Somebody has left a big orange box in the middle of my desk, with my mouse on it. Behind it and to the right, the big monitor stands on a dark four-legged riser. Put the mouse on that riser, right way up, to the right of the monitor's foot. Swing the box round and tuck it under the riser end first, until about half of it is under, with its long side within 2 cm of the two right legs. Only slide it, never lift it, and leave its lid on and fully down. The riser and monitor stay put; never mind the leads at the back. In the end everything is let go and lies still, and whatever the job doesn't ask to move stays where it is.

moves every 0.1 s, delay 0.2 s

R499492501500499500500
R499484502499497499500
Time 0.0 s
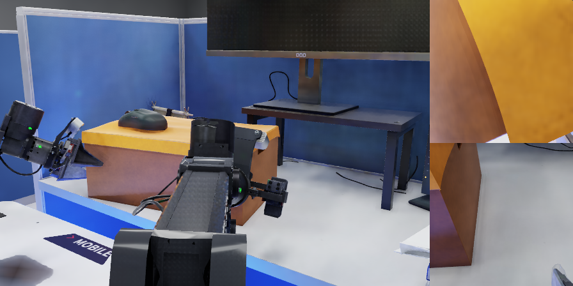C514 R518570422533536587592508462088 L431577482585546527549453427088

R497463505498493498500
R495450507497490497500
R490439513497487496500
R488439517495486496500
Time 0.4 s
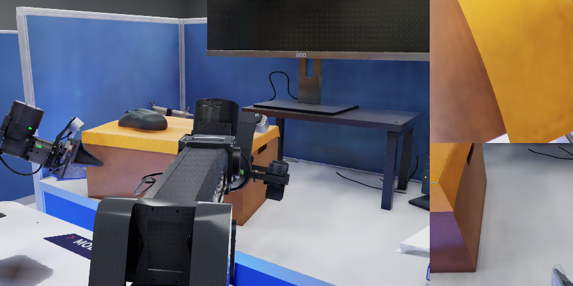C514 R518561424529537588594506466088 L431577482585546527549453427088

R482451525496480496500
R478465531497474497500
R471481538498468499500
R467484544501466499500
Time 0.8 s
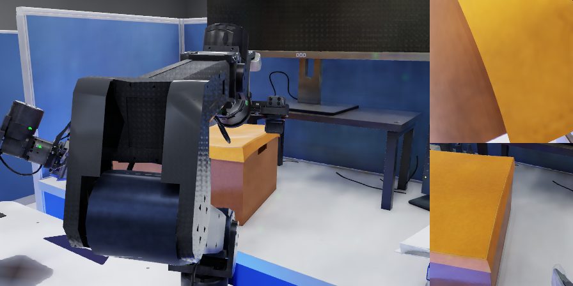C514 R514540431513540591599501486088 L431577482585546527549453427088

R465487547502465499500
R465487548503465499500
R465488548503465499500
R465488547503465499500
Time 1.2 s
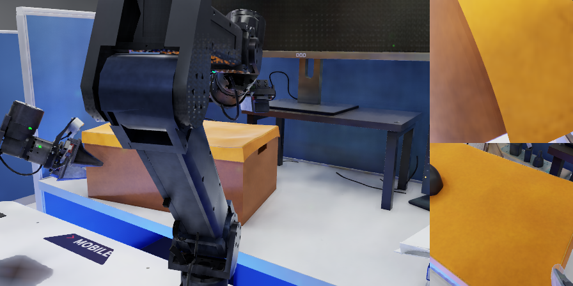C514 R502536451471544585595502532088 L431577482585546527549453427088

R465488545503465500500
R465490543502466500500
R468494535501470500500
R472495528500474500500
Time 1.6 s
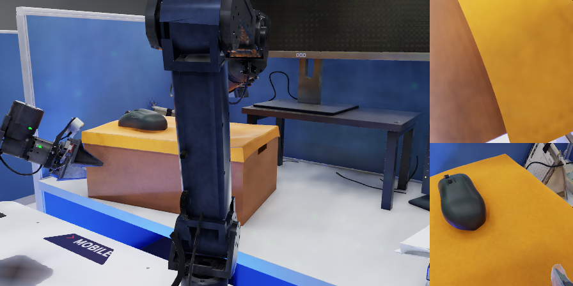C514 R491533469442543569577501564088 L431577482585546527549453427088

R480497518500481501500
R486498510500486501500
R492498502500492501500
R495498498500496501500
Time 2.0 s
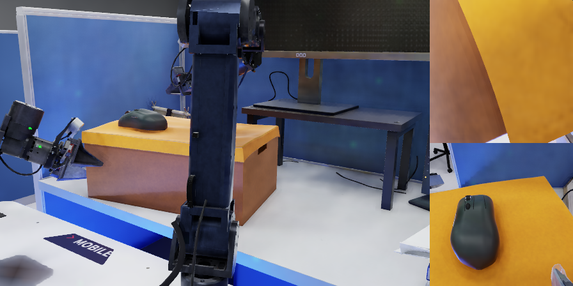C514 R482532482424543549555501584088 L431577482585546527549453427088

R497497497
R497497498
R497497497
R497498497
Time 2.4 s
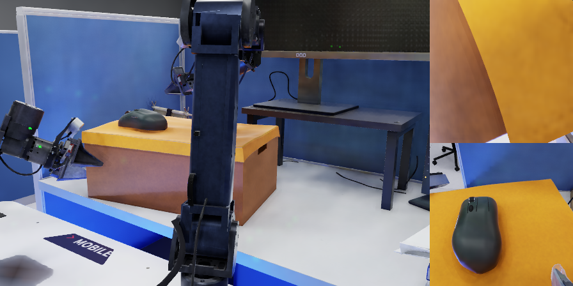C514 R482532482423543547553500585088 L431577482585546527549453427088

R498498498
R499499499
hold
hold
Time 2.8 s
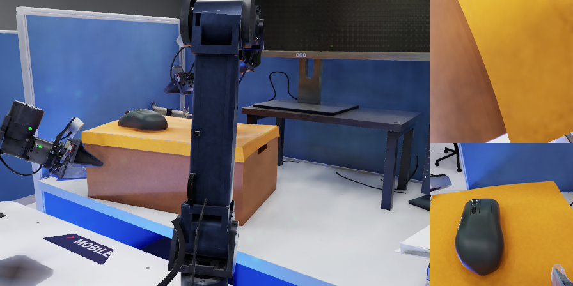C514 R481531482422542547552501585088 L431577482585546527549453427088

hold
R494504502500499501500
R489509503501498501500
R478521508502495503500
R470530513502494504500
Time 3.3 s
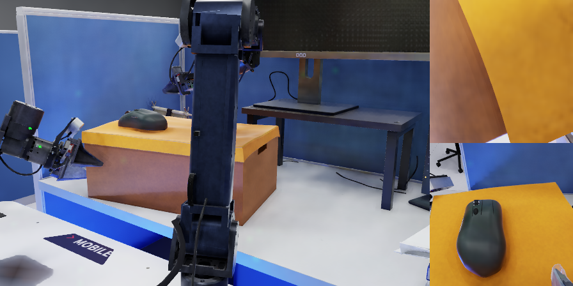C514 R479532482421542545550501586088 L431577482585546527549453427088

R469530515502495503500
R473524515502498502500
R477521516
R478523517
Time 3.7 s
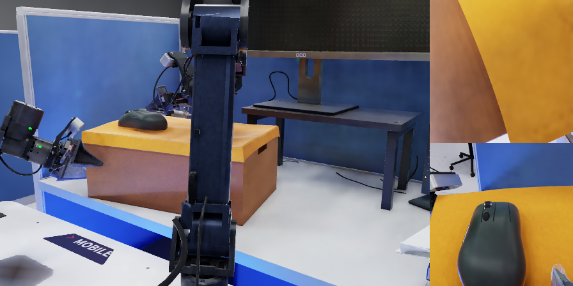C514 R468542485417538540544502590088 L431577482585546527549453427088

R484519515
R489514512
R496508509501502499460
R500504505500502499460
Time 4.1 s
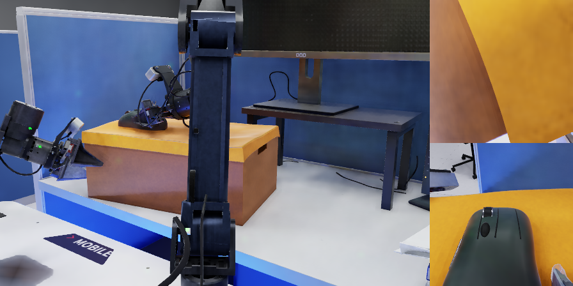C514 R460549490416537539543501590088 L431577482585546527549453427088

R503502504500502499465
R502502503500502499475
R502502503500502499475
R502502503500502499475
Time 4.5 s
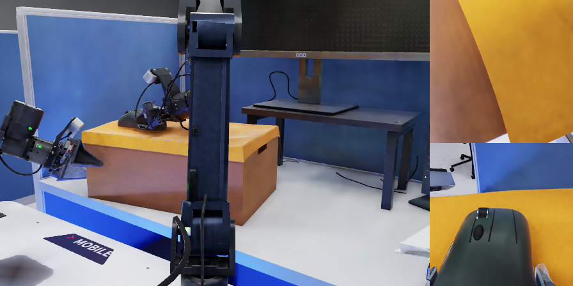C514 R459550491416537540543501590066 L431577482585546527549453427088

R502502503
R502502503
R502502502
R502502502
R501502501
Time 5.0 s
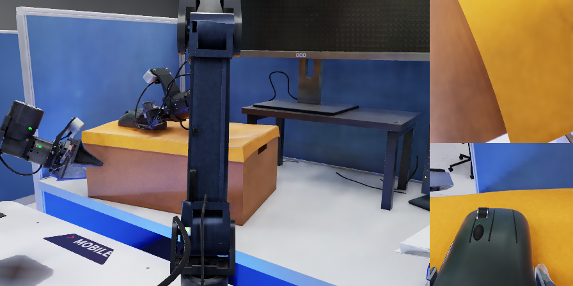C514 R459550491416537540544501590066 L431577482585546527549453427088

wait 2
R505494499500502500490
R509488497500504500490
R520471493499508500490
R528456488500511501490
R539454482502516502490
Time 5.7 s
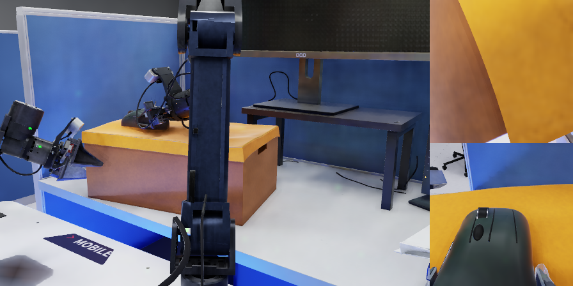C514 R464548491421540546550501586066 L431577482585546527549453427088

R547463478502521502490
R556480476501526502490
R561486477502528502490
R562490477502528501490
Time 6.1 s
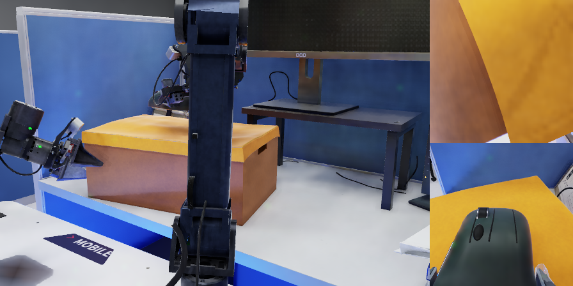C514 R480537484434540563569501572066 L431577482585546527549453427088

R562490477503529501490
R562490477504529501490
R563490477504529500490
R563491477503528500490
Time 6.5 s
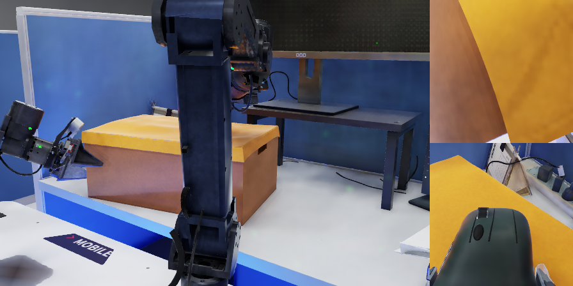C514 R505536474464541584592501539066 L431577482585546527549453427088

R563491477503528500490
R563492477503529500490
R563491477503529499490
R562490477503529499490
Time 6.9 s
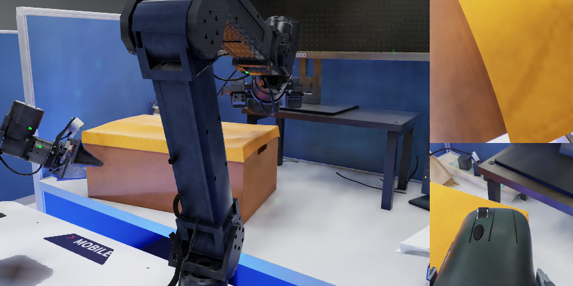C514 R530536463500541591600500500066 L431577482585546527549453427088

R562490477504528499490
R554491480504524499490
R546491484503520499490
R530490491503513498490
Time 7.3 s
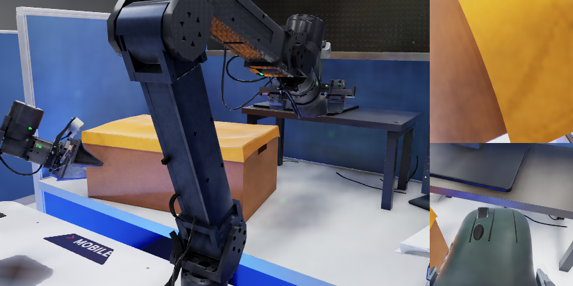C514 R554536453535541584592500462066 L431577482585546527549453427088

R520488496504509498490
R509489500504503498490
R503488502504500498490
R500488504503499498490
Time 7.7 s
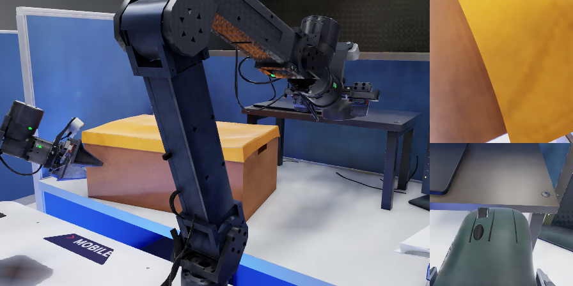C514 R565537448550541576584499445066 L431577482585546527549453427088

R499489504503498498490
R499490504503498498490
R499491504503498499490
R499492503503498499490
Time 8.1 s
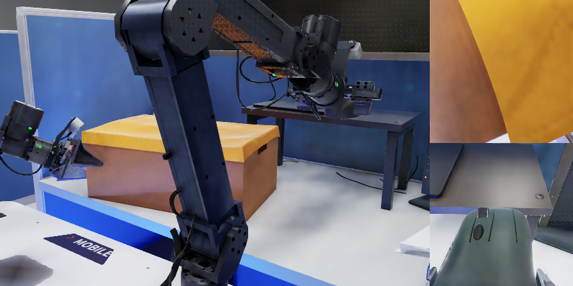C514 R566536447551541576583499444066 L431577482585546527549453427088

R499494502
R499497501
R499498501
hold
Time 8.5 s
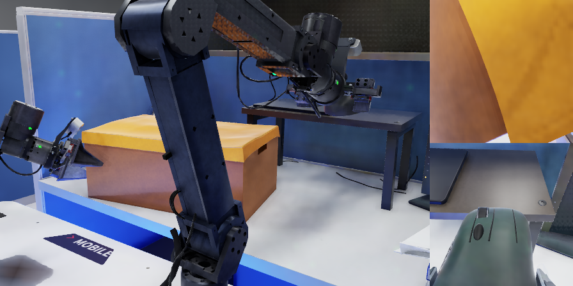C514 R566535448551539577584500445066 L431577482585546527549453427088

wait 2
R506500508 L500499500501501501500
R512501515 L500498501503502502500
R526505532 L499495501506504504500
R536508544 L500491502508505506500
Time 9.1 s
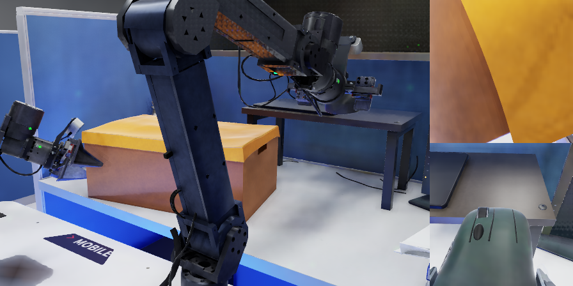C514 R568534451551538578584500445066 L431577482584547527549454426088

R542509553 L499490503512507508500
R543508554 L498489503514509510500
R536506546 L498488503516510512500
R530506537 L498488503516510512500
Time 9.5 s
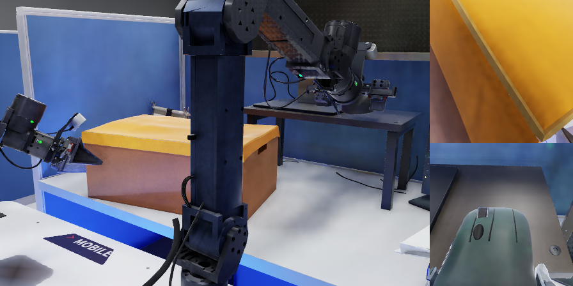C514 R583537470550538578584500446066 L431574483582551527547468418088

R519508524 L497490503515509511500
R512512515 L497492504514508511500
R506515508 L498493504511507509500
R505514505 L498494504510505507500
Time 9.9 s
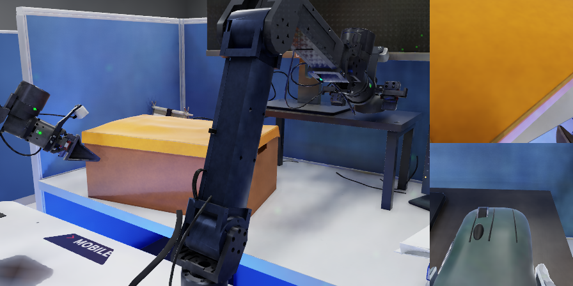C514 R591540481550538578584500446066 L430569484577557527539490409088

R503509502499501499522 L498495502507504505500
R502505500499501500522 L499496502505503503500
R500505499499501500518 L500497501503501502500
R500507499 L500498501
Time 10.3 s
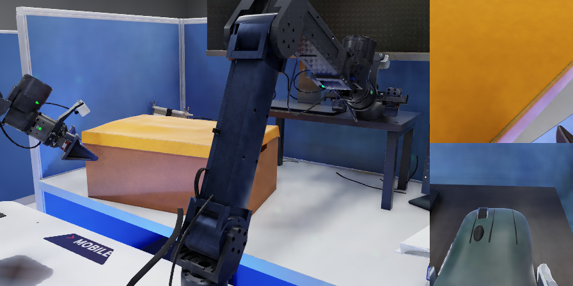C514 R593542482550537578584500446077 L430568485575560528535500406088

R500507499 L500498501
R500508498 L500498501
R499508498 L500498501
R499507499
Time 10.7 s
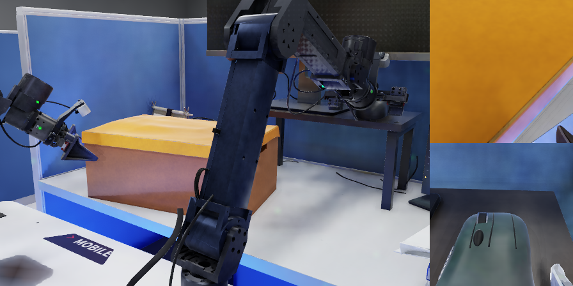C514 R593541483551536578584500446087 L430568485574560528534502406088

R499505499
R500502500
hold
hold
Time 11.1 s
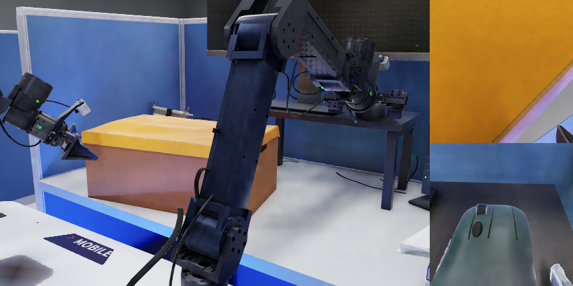C514 R592543482550538577584500445087 L430567485574560529535502406088

hold
hold
R498498497 L506500497
R495498493 L511500494
R489495485 L517498483500501498500
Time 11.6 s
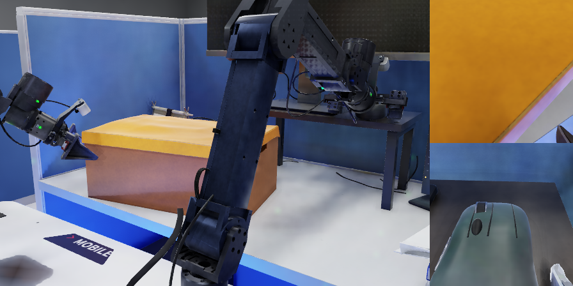C514 R592543482550538577584500445087 L430568485574561528534503406088

R485490479 L520496472500503497500
R479486472 L525496461499506496500
R475486467 L527495458498506496500
R472486464 L529495459498505496500
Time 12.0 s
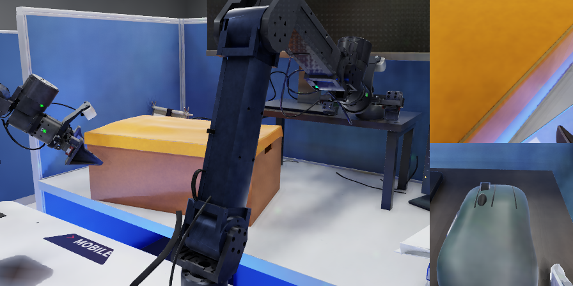C514 R586543475550540577584500445087 L436569476574561527530505405088

R470488464501499499500 L530495459498506495500
R467492465498495501500 L532495460497506495500
R464497466496492502500 L533495459497506495500
R462501467494491503500 L532495463497506495500
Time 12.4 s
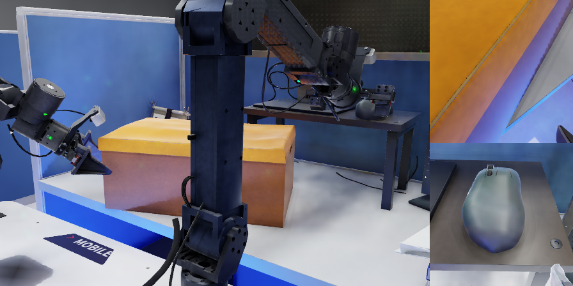C514 R575538461550539577584500446087 L446569462576561522523507403088

R460504469494491504500 L529495468497506496500
R460504469494491504500 L522494478497504496500
R459505469493490504500 L516495483497503497500
R459505468493490504500 L503496493497506497500
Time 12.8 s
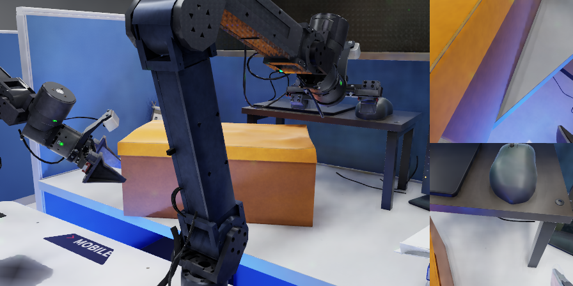C514 R563537450542544579589499454087 L455569452578559518518506402088

R459506468493490504500 L493496499498510498500
R460510469493490505500 L478497510499519498500
R460514469493490505500 L468501518500526500500
R468529477494492504500 L475503538501525500500
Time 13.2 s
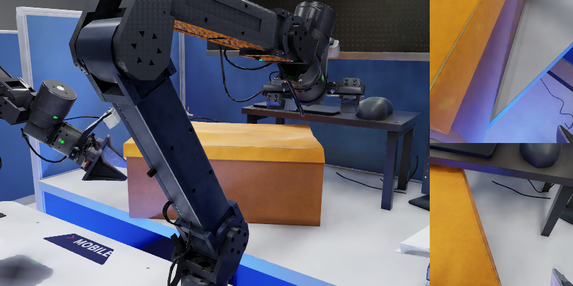C514 R549536437532551580593499463087 L456567450581557509509502400088

R477541485496494503500 L487504552501523500500
R489549494498497502500 L495503560500521499500
R496545501 L499498559500523496500
R500539504 L500496559500522495500
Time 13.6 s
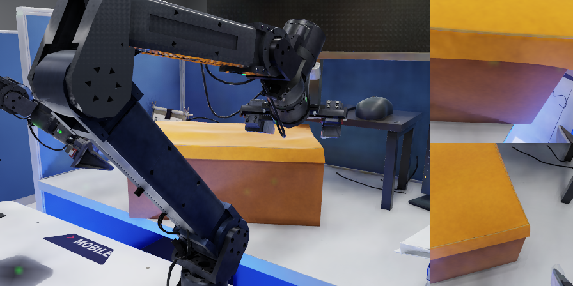C514 R539548429524559578595501470087 L449568470581558490487500401088

R502534504 L499496559500521495500
R502527504 L499497550499518495500
R501522504 L498498542499516496500
R501514503 L498498525498512496500
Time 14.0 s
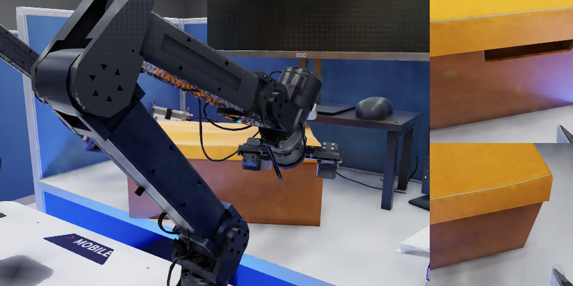C514 R539566429523559578596502471087 L450567499578556471465501406088

R501510502 L497497514498509497500
R500504502 L498496502497505497500
L499496497497502498500
L500496495496501498500
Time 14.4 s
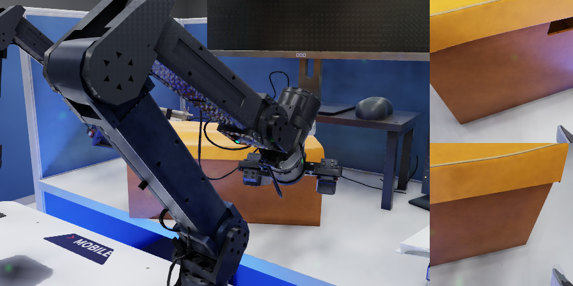C514 R539570429523558578596501471087 L450568508575555463454502411088

L500496495496501498500
L500496495496501498500
L500496495497500498500
L500497497
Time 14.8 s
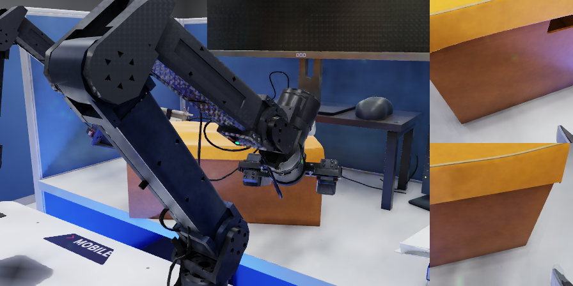C514 R539570430523557579596501471087 L450568508575555462454502411088

L500498498
L500498499
hold
hold
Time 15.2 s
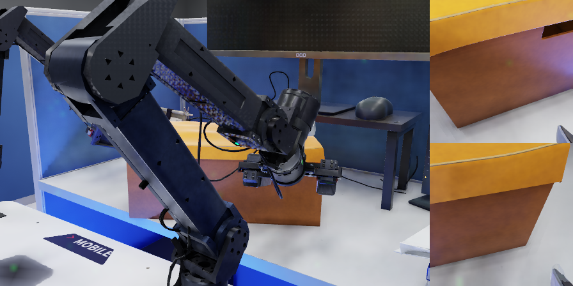C514 R539570430523557579596501471087 L450567507575553461454501411088

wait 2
R500500503 L507500503500503500500
R500500506 L513500505500506500500
R502500510 L527501503500512500500
R504498514 L536502499499517501500
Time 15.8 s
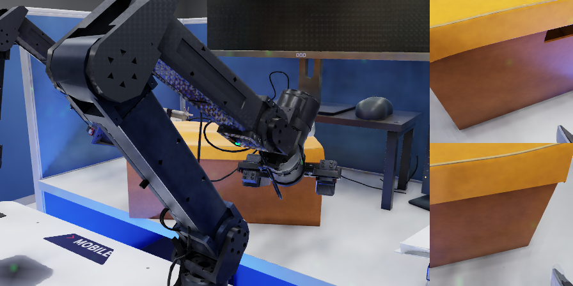C514 R538571431521558579596502473087 L453566508575553459452501412088

R505497514 L535502492499516500500
R505496512 L528502487499512501500
R510497511 L520501483499504500500
R515497512 L516501481499498500500
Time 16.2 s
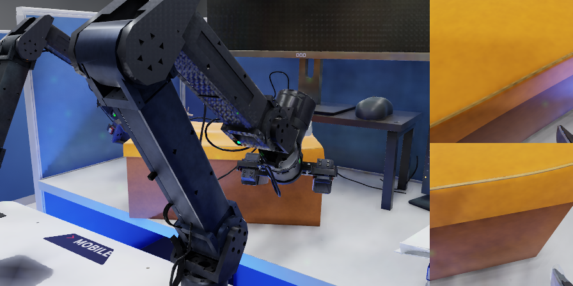C514 R538571435521558579596502473087 L465567507566552446437501423088

R531497513502499498500 L514501476499490499500
R544497514504496498500 L516499470499485498500
R549495519505493497500 L520499465498483497500
R548493523506492496500 L523499467497481497500
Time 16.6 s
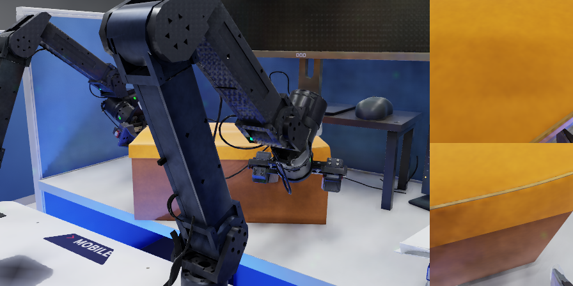C514 R549572439521558579596504472087 L470567498572551453444502417088

R545493527506491496500 L525498471497480497500
R543494528506491497500 L527498472498479497500
R540495528505491497500 L528498472498479497500
R537495527505492498500 L529498472499479497500
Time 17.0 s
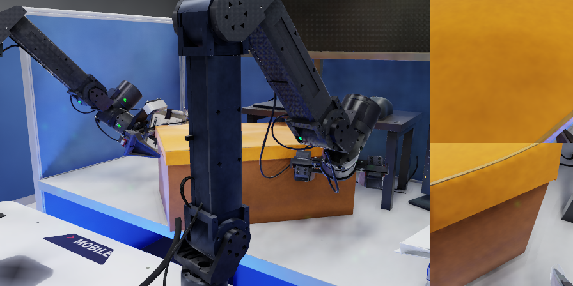C514 R566572447517554583598503479087 L476568488581549467462502408088

R533496523504492499500 L529497473499480498500
R529497519502492500500 L529497473500481498500
R518484501501494500500 L528497476500483498500
R508471484500496500500 L527498478500484498500
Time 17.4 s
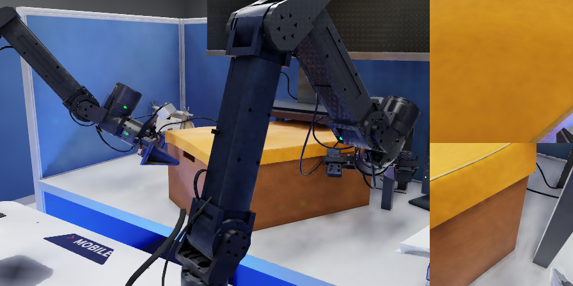C514 R582571456512549586599501486087 L485568476587548487484501401088

R496454470501498500500 L527497480500485498500
R490444464502501500500 L527497482501485499500
R479443462504506499500 L527498483501485499500
R472447462505511500500 L527497484501486499500
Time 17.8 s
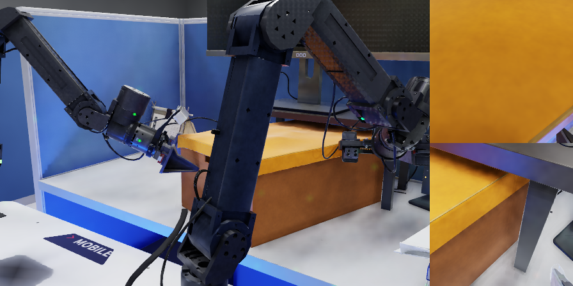C514 R585559451510548587599501488087 L494568466588547501500502400088

R469458464507516499500 L527498485501486499500
R470469466508519499500 L529497486501485498500
R481485471507519499500 L530497485501485498500
R492493475507518498500 L531497485500485498500
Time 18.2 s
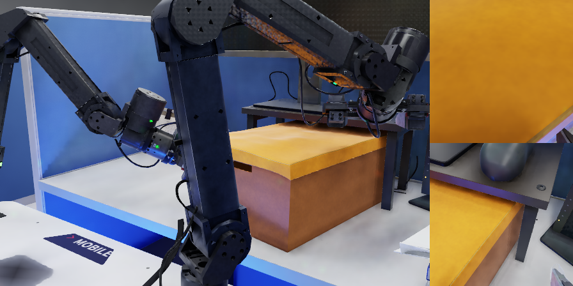C514 R574540437523540589597499475087 L503568458587548514514503401088

R504499484505513499500 L524498491501488499500
R511498491503508499500 L517498496501490499500
R509497497501504499500 L509497501501493498500
R505499498 L504497504501495498500
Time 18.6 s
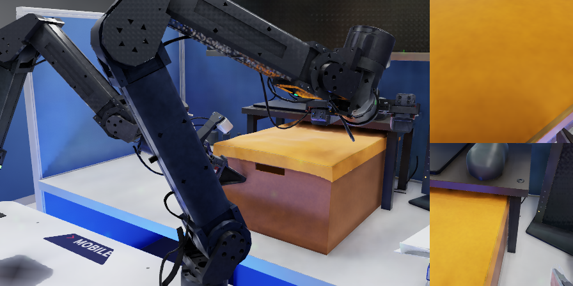C514 R571538429540533586591500458087 L514569451584548525527503404088

R503498498 L502497505501496498500
R503498498 L502497505501497498500
R502498499 L502497505501497498500
R502498499 L502497505501497498500
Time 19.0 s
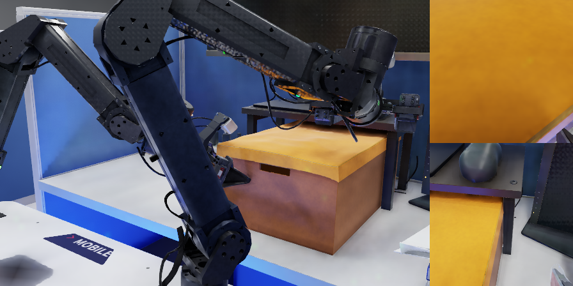C514 R571538429541533585590500457087 L514569451584548526528503404088

R502498499 L501497505501497499500
R501499499 L501497505501497499500
L501497505501497499500
L500497504
L500498503
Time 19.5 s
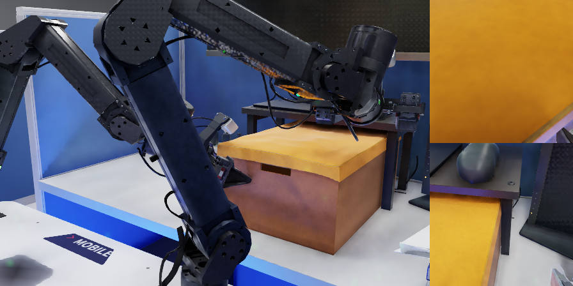C514 R572538429541533585590500456087 L514569451584547527529503404088

L500498503
L500498503
L500498502
hold
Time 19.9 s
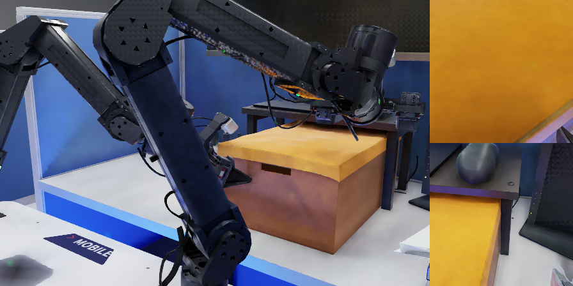C514 R572538429542533585590500456087 L514568451584547529531504405088

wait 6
L506499502500499500500
L511499504500497500500
L515500507500496500500
L515503509500497501500
L514505512
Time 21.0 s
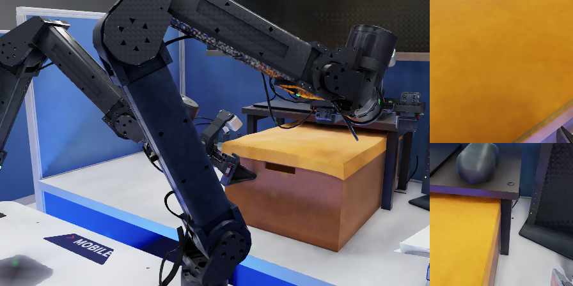C514 R572538429542533585590500456087 L517567453583546531534503406088

L512506514
L510506512
L509507508
L505507502500503502500
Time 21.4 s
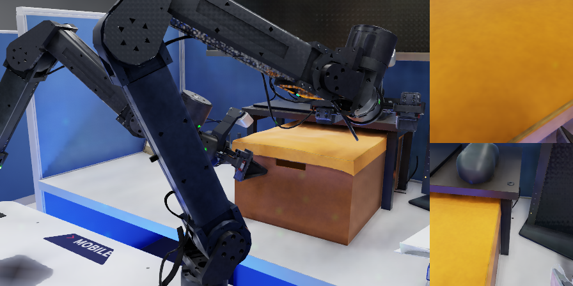C514 R572538429542533585590500456087 L523566459582545535538503408088

L502508498500503502500
L500507496500502502500
L500507496500502502500
L500507496500502503500
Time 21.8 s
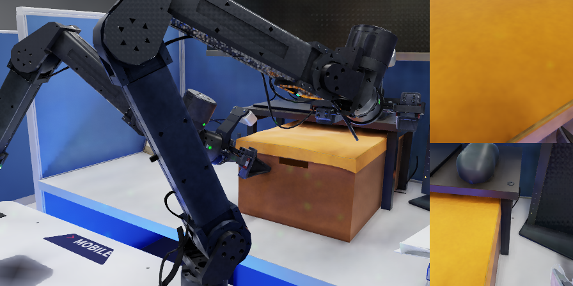C514 R572538429542533585590500456087 L524566461582545535538502408088

L500507496500502503500
L500507496500502502500
L500507496500502502500
L500506496
L499506496500502502500
L499506496
L499506497
L499505498
L499505498
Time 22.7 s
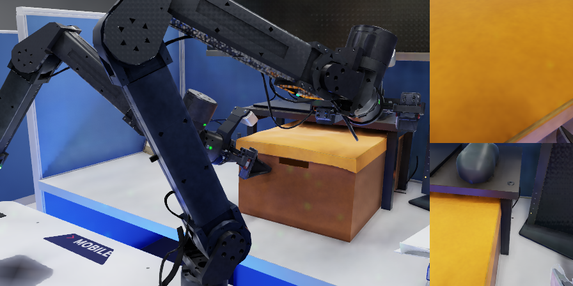C514 R572538429542533585590500456087 L524567461582545535538503407088

L499504498
L499504498
L499504498
L499504498
L500503498
L501496499
L503485501500498496500
L503486501500498496500
L502487501500499496500
